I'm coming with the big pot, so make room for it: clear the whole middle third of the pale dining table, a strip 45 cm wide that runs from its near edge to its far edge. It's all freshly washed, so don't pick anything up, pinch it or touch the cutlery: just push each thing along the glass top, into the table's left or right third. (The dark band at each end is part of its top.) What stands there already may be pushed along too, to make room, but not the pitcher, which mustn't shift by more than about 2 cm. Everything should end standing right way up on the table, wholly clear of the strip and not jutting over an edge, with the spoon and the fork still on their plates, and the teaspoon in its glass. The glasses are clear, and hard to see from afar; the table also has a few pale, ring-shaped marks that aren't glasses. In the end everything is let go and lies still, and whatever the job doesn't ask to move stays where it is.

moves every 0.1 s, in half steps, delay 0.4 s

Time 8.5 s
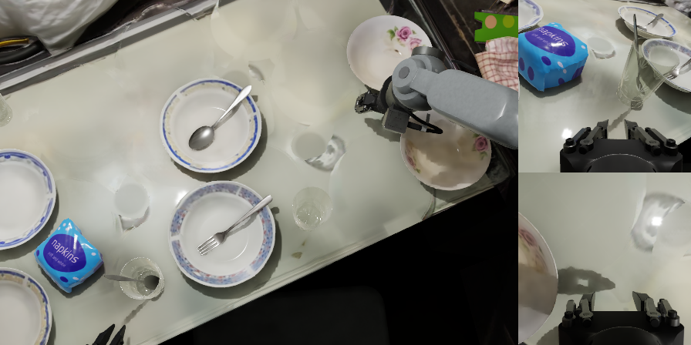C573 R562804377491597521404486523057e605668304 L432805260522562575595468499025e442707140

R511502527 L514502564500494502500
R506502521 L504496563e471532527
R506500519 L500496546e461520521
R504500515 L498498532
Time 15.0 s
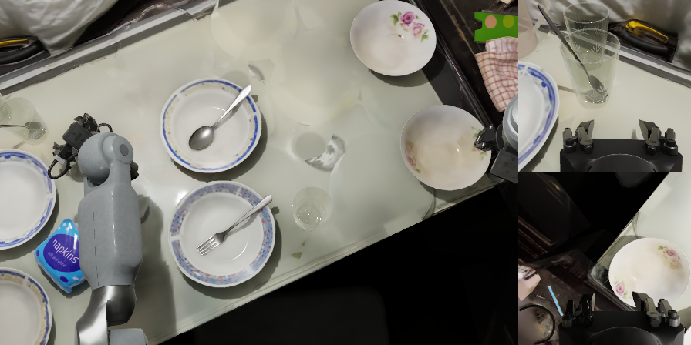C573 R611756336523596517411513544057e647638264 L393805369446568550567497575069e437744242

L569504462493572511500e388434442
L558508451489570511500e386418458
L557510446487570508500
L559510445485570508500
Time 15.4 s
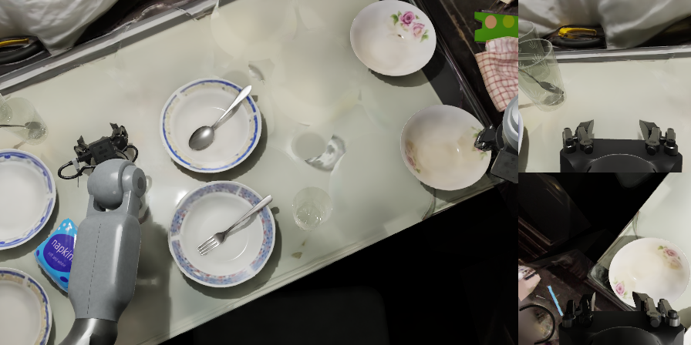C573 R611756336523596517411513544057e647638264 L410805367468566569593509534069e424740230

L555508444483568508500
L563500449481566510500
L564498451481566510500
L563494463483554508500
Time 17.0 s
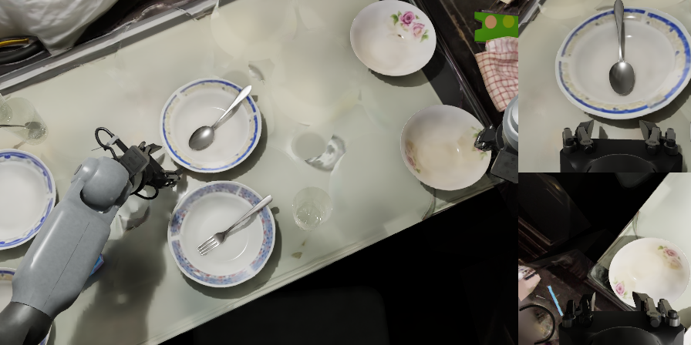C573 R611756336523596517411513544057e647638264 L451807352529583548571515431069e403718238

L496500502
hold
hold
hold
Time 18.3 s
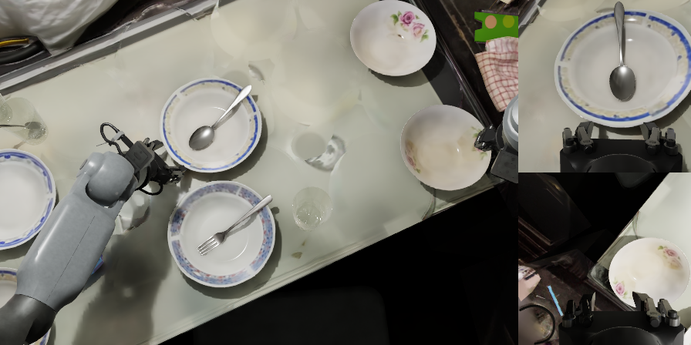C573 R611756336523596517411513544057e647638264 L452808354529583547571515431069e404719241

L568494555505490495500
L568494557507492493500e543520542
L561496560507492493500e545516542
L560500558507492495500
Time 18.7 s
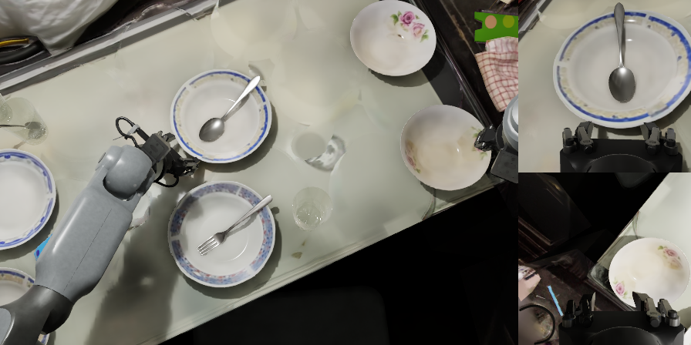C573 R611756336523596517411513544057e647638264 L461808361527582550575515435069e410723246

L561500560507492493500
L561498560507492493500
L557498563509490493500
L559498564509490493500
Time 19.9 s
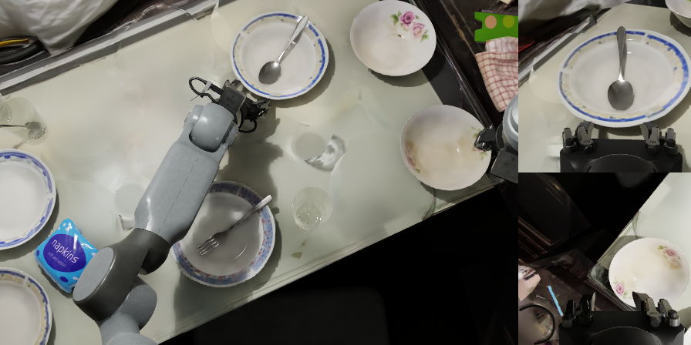C573 R611756336523596517411513544057e647638264 L499807398528569567586512451069e447731270

L514504534e546466536
L507504523500496500500
L494502503
L490502487
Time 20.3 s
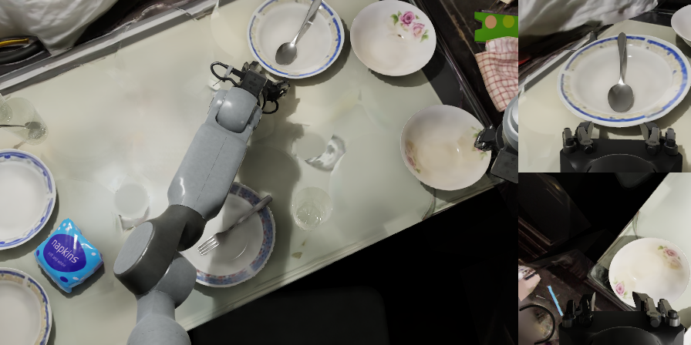C573 R611756336523596517411513544057e647638264 L508807409527566570589512455069e460727278

L494502487
L505500493
L508498499
hold
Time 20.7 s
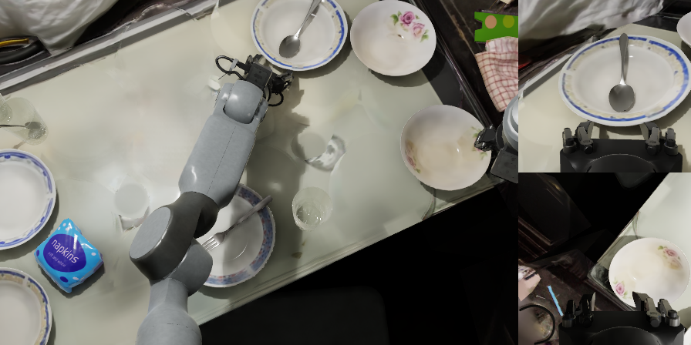C573 R611756336523596517411513544057e647638264 L508807411526566571589512457069e465723282

hold
hold
hold
hold
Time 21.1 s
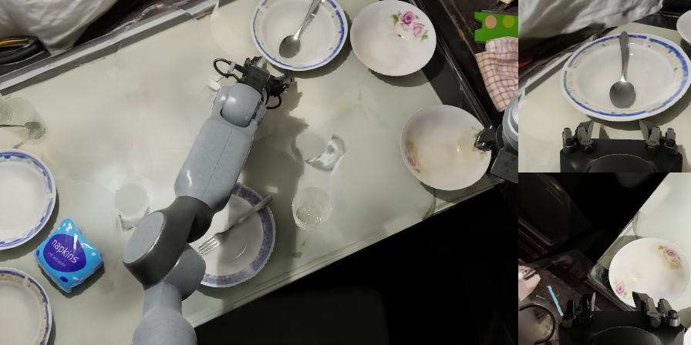C573 R611756336523596517411513544057e647638264 L507807410526566571589512457069e462725280

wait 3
L487500488
L477500477
L458496447502498500500
L455486422
L458474394504502497500
L466460385506502497500
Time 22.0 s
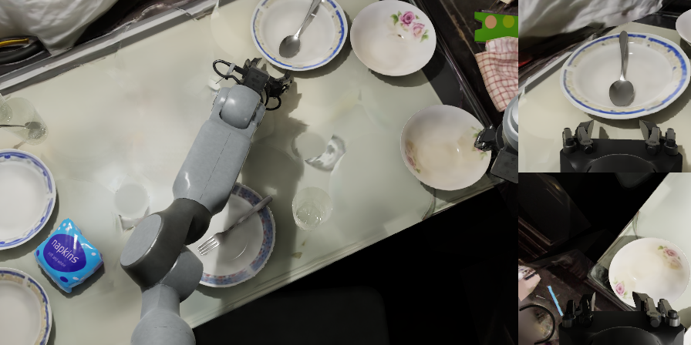C573 R611756336523596517411513544057e647638264 L505808408525566571589512457069e457728276

L471458376506502497500
L475454374506502497500
L475454372504500497500
L477456370e416482395
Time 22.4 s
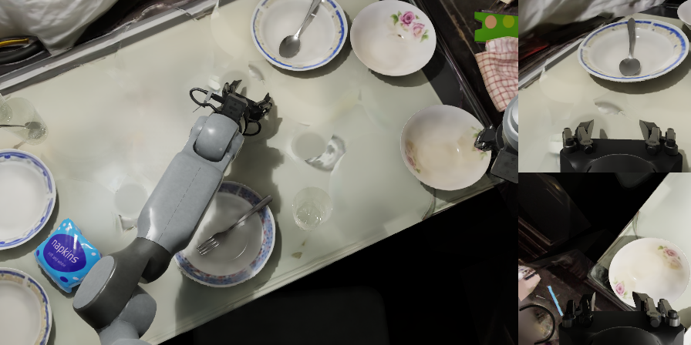C573 R611756336523596517411513544057e647638264 L493805389524565573590513459069e437735259

L480458369502500496500e419470400
L477458370
L484464367502500496500
L484462369502498496500
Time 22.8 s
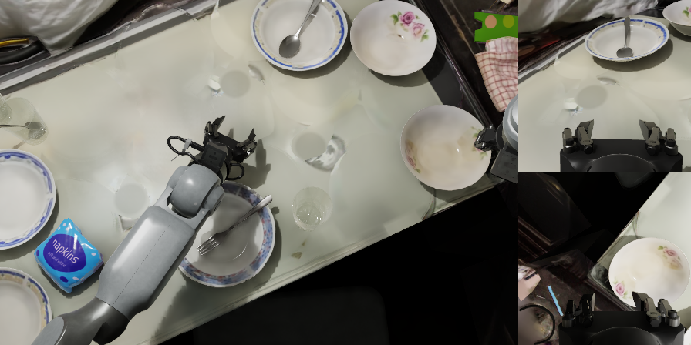C573 R611756336523596517411513544057e647638264 L486797363524562574591512461069e420735236

L487470361500498496500
L486470363500498496500
L487480361498498496500
L489484362497496496500
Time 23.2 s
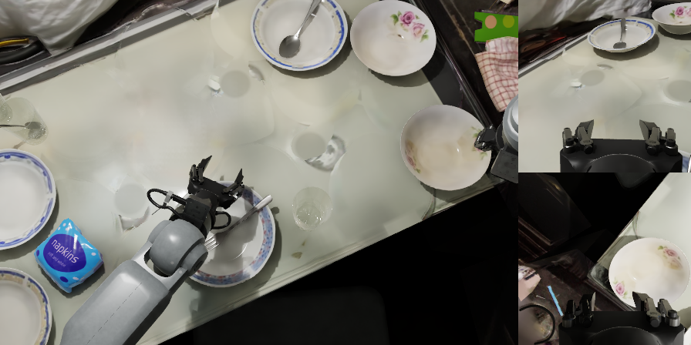C573 R611756336523596517411513544057e647638264 L480791337523561576592511463069e405726216

L491494360495496495500
L493500358495496493500
L495516360491492493500e478424467
L499530361487492492500e489446471
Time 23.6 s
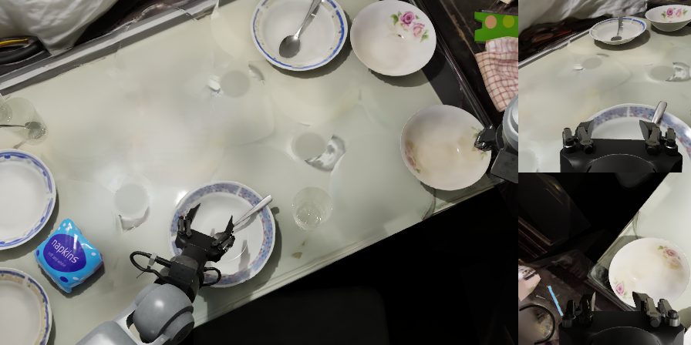C573 R611756336523596517411513544057e647638264 L475786310522560577594509466069e395710201

L503542379487490490500
L501554395487490490500
L504568414487488488500
L505578428485488488500
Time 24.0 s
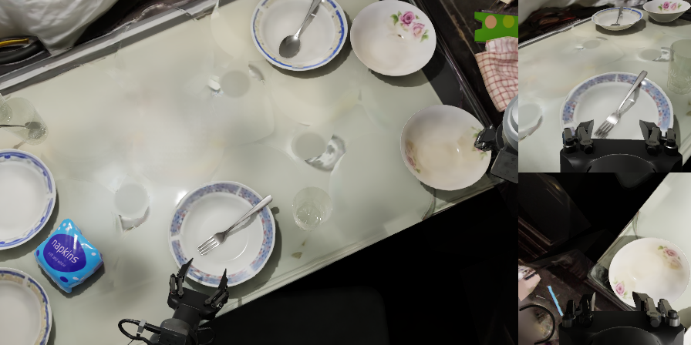C573 R611756336523596517411513544057e647638264 L473788286521562576595503471069e390696194

L507564459489490491500
L502546480493494495500
L507524525
L507510559
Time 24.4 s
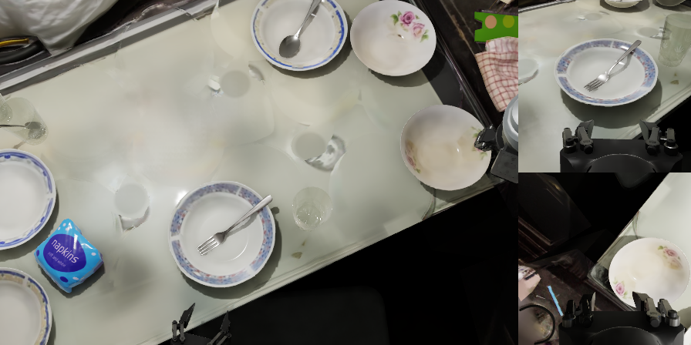C573 R611756336523596517411513544057e647638264 L475800266521567571598491480069e391695188

L508500582
L506500583e525548497
L504500565e521538494
L500500548
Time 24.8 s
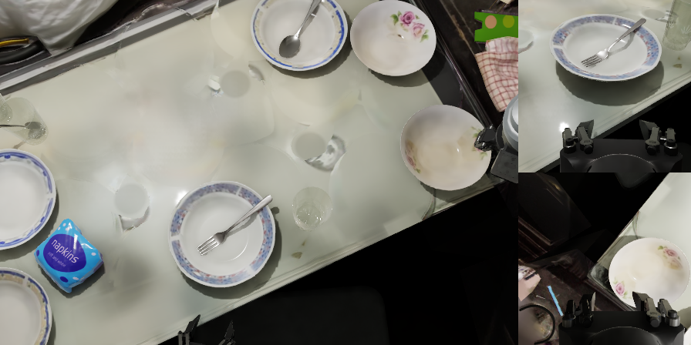C573 R611756336523596517411513544057e647638264 L476807268520570569598488483069e395702185

L500502532
L501498528
L500498516
L499500506
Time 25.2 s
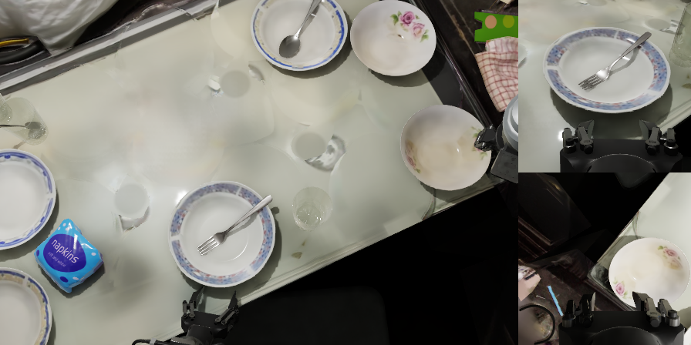C573 R611756336523596517411513544057e647638264 L477807281520569569598488483069e398709185

hold
hold
hold
hold
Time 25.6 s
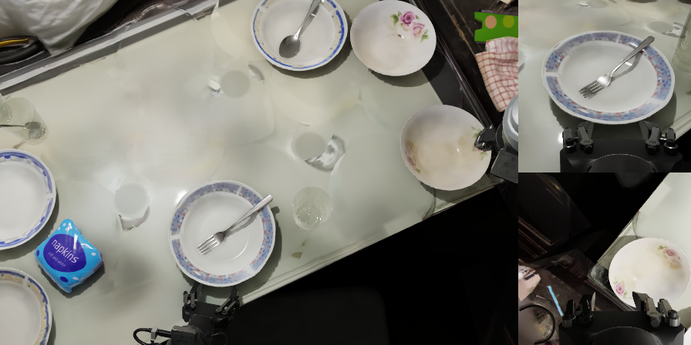C573 R611756336523596517411513544057e647638264 L478807284520569569598489483069e399711186

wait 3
L497500510500504500500
L494500517500510500500
L486500533500514502500
L483500540500518502500
L482498562500524504500
L481500576499528506500
L485496591503528506500
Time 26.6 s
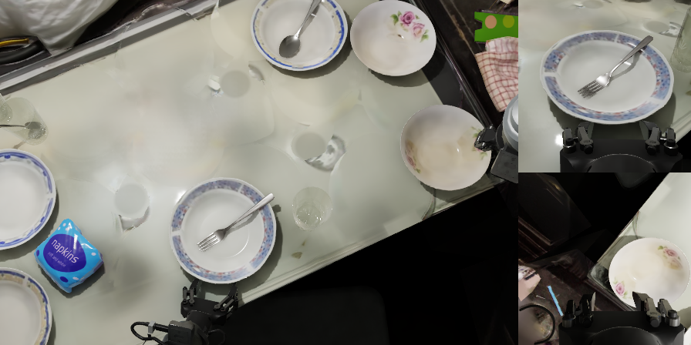C573 R611756336523596517411513544057e647638264 L477808287525569568596488476069e398711189

L489500591503528508500
L501502589501526508500e518544551
L505502589501524508500e523546557
L513500588503522506500
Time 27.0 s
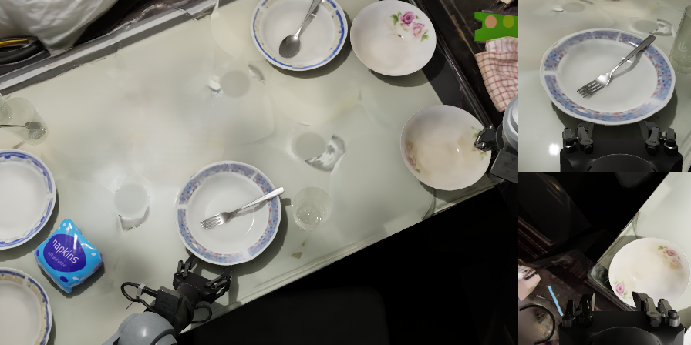C573 R611756336523596517411513544057e647638264 L475808300536570561590491458069e397713198

L517502589503520508500
L526504584503520508500
L532502584503520506500
L535500581503518508500
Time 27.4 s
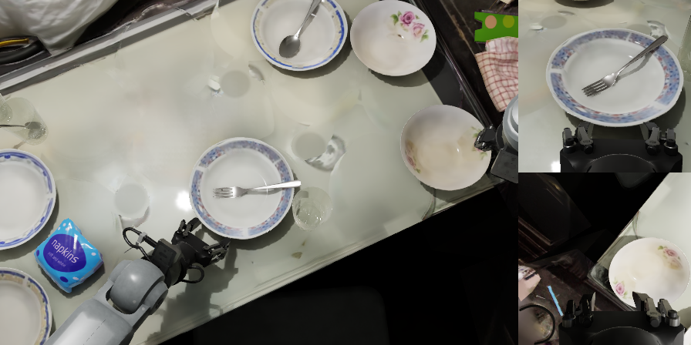C573 R611756336523596517411513544057e647638264 L477808318543572554581496441069e400720210

L537500579505518509500
L545498576505520509500
L547498574505520509500
L552498573505520507500
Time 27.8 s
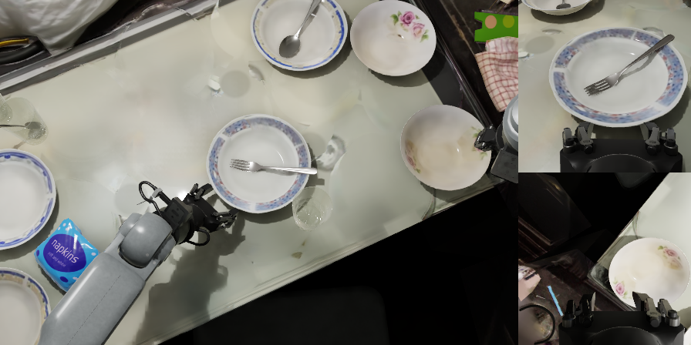C573 R611756336523596517411513544057e647638264 L483808334547573549571502430069e406726226

L552500569505522507500
L553500565505524507500
L555498563505524507500
L559500562505524505500
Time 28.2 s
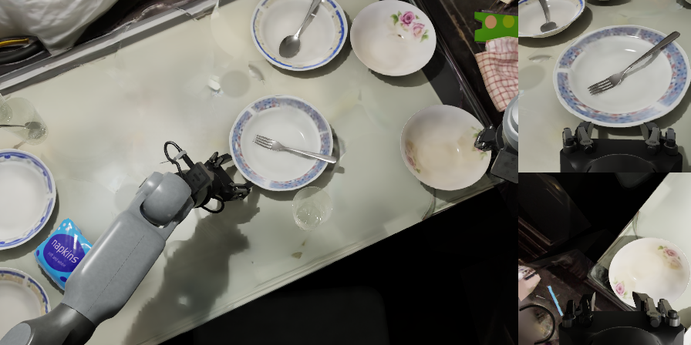C573 R611756336523596517411513544057e647638264 L494807349550574545560508420069e414729242

L561500560505526505500
L560502554503528504500
L558502551503528504500
L545504542503524504500
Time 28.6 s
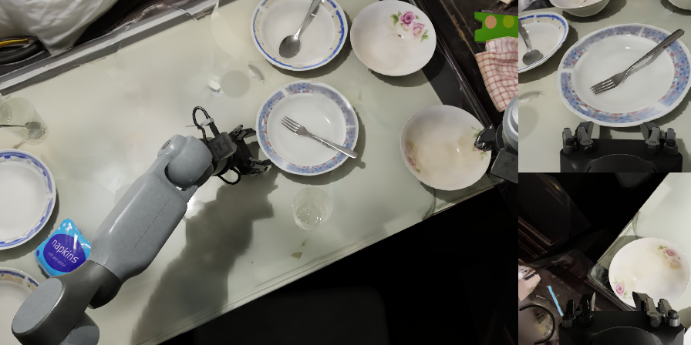C573 R611756336523596517411513544057e647638264 L506807362555574538544514411069e425727259

L534504532502518502500
L522506521500514502500
L518506516500510502500
L499504508
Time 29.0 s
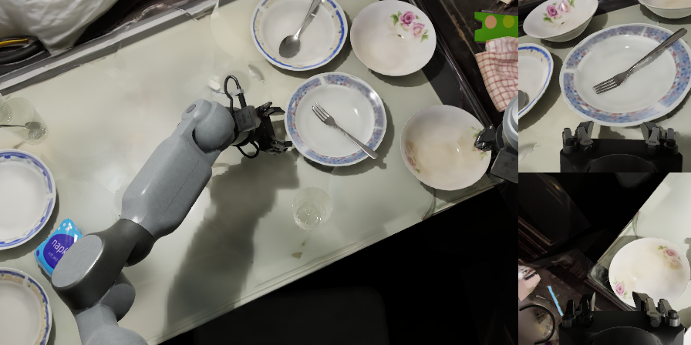C573 R611756336523596517411513544057e647638264 L519806371560574529524518405069e438724273

L484504502
L482504500
L492502499
hold
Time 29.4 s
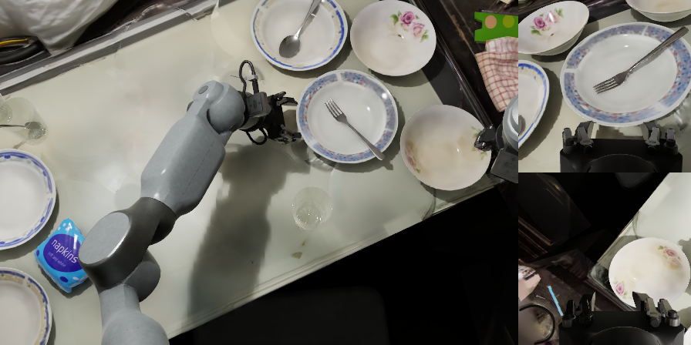C573 R611756336523596517411513544057e647638264 L523806374562574525516518403069e446721279

hold
L494500487498502500460
L485502476496502500460
L464504445490502499467
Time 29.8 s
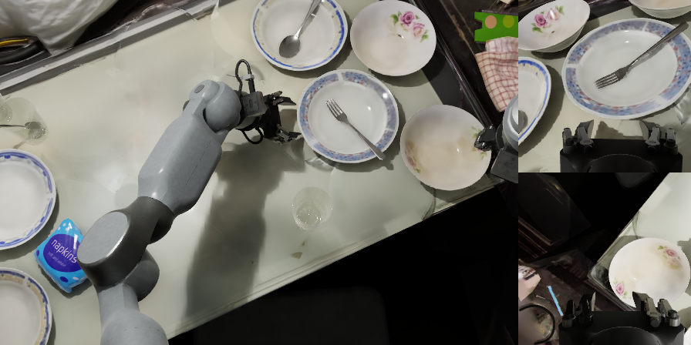C573 R611756336523596517411513544057e647638264 L521807375562575525517518403069e445721279

L451506420484502498485
L442502400484502496495
L447498387487502494500
L457500374489502493500
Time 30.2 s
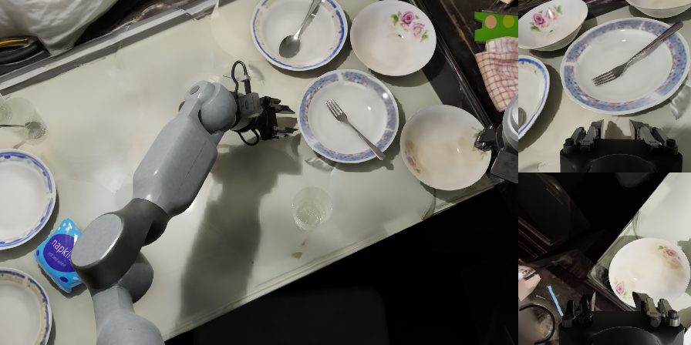C573 R611756336523596517411513544057e647638264 L517807369562575521516515402030e439721275

L472498368491502493500e423518400
L490498366495502495500e434518397
L504496366497500494500
L513496389
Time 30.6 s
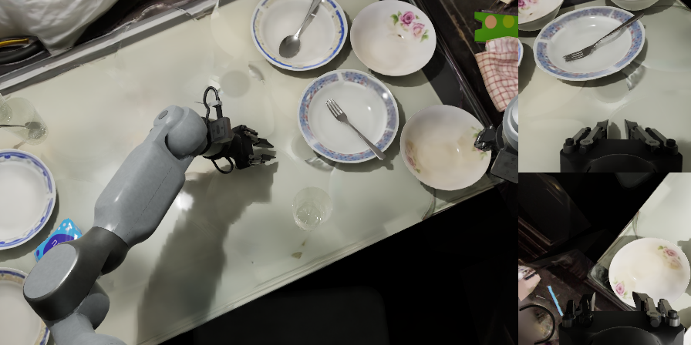C573 R611756336523596517411513544057e647638264 L504807348564575514516504401026e423722262

L513498407496502498500
L525496447
L529500473
L548502488
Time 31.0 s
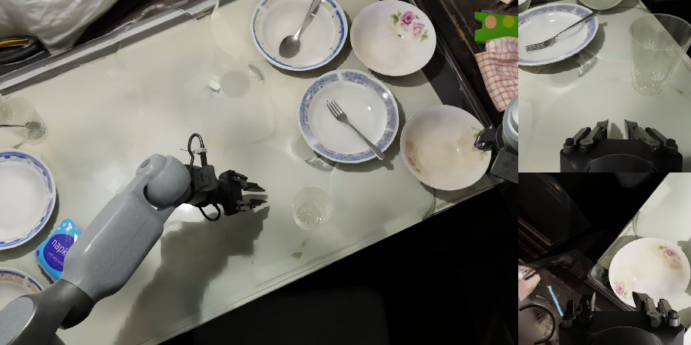C573 R611756336523596517411513544057e647638264 L501808323566574512516501401026e411724246

L560508489e530530504
L555506495e530530504
L542502499
L526500503
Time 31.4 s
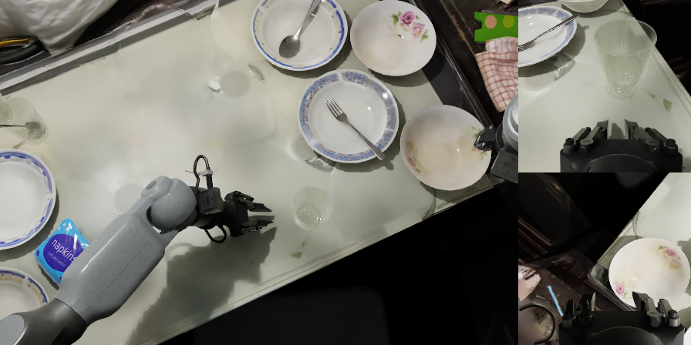C573 R611756336523596517411513544057e647638264 L507807317567574511516500401026e410725241

L522502503
L510504501
L504502500
L498502500
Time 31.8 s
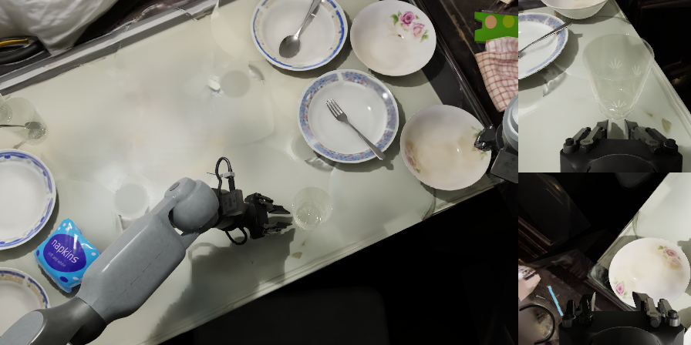C573 R611756336523596517411513544057e647638264 L517808317567573510515500401026e414729242

hold
hold
hold
hold
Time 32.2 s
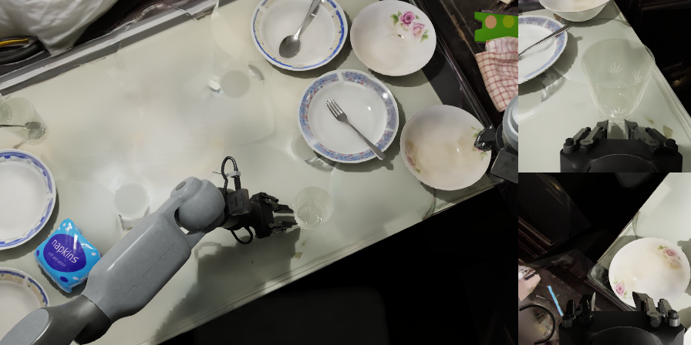C573 R611756336523596517411513544057e647638264 L518808317567573510515500401026e416730243

L508502501
L516500502
L536498504
L549498508
L565498510500500498500
L569500512
L573500513
L573500513
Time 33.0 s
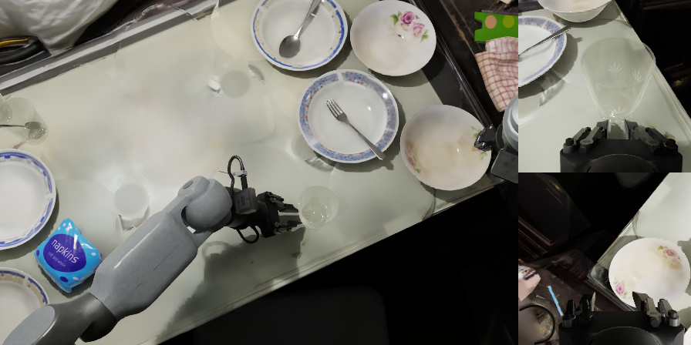C573 R611756336523596517411513544057e647638264 L522808317567574510516500401026e418731245

L567500510
L559500509e548520516
L541500509e535514508
L528500505
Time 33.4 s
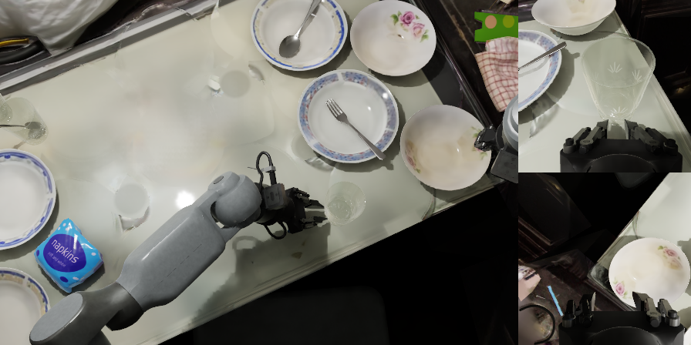C573 R611756336523596517411513544057e647638264 L538808320567573511516500401026e428736250

L500502500
L484500498
L486498498
hold
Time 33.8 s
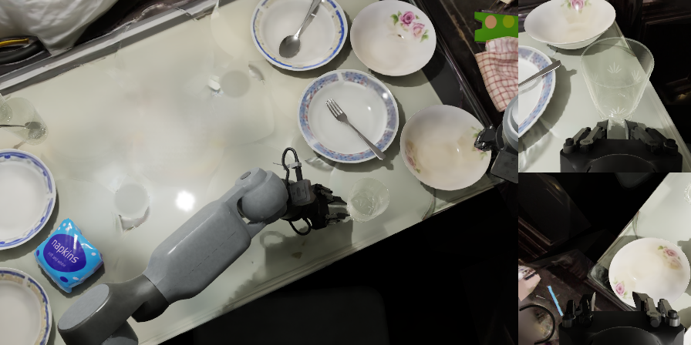C573 R611756336523596517411513544057e647638264 L547808321567573511516500401026e435738253

L504496497
L504498497
L504498497
L502498498
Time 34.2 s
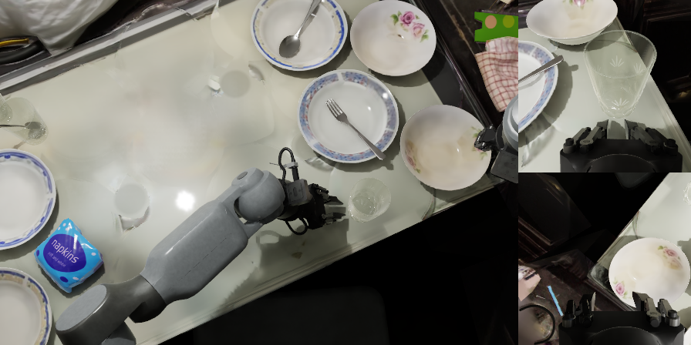C573 R611756336523596517411513544057e647638264 L545809322567574511516500401026e434738253

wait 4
L491490495500500498540
L477482489500500498540
L450458478500500500540
L433438468500500500534
